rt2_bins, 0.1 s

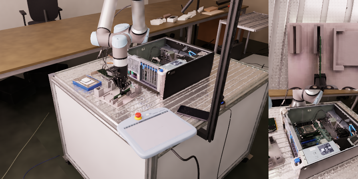R 486 -386 42, 3 0 -100, -99 -15 -3, 3. Camera 1422 -1109 746, -65 57 -50, 66 76 0

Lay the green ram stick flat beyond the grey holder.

0 128 128 133 128 128 128 254
